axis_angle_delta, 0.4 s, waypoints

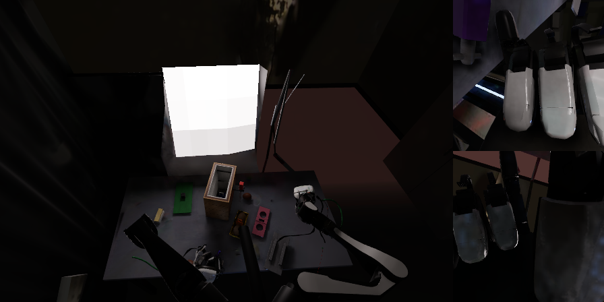R 377 -311 201, 1 0 -100, -95 30 -1, 58, tips 15 111 75, 17 29 82, 19 75 9, 38 72 0, 53 70 -9. L 185 114 17, 53 -29 -79, -49 -87 -1, 50, tips 27 -112 71, 28 -35 74, 21 -77 4, 37 -74 -6, 52 -73 -17. Camera -126 69 1165, 67 -1 -74, 0 -100 1

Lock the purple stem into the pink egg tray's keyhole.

right gripper: 6.4; thumb: 0.0 -0.1 0.0; index: 0.0 0.0 0.0
left position: -0.1 -0.1 -0.2; rotation: -0.29 0.91 -0.30 0.1; gripper: 0.0; thumb: 0.2 1.7 -0.3; index: 0.1 -1.6 -0.4
